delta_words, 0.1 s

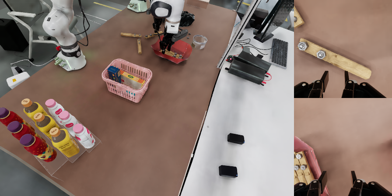R 174 673 906, -1 100 0, -74 -1 -67, 50. L 139 786 1350, -1 100 1, 54 0 84, 35. Camera 852, 5 80 59, 100 -6 0

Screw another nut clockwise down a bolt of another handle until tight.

R right 0 open 1 L right 36 up 12 away 5 ccw 34 tipright 1 open 1
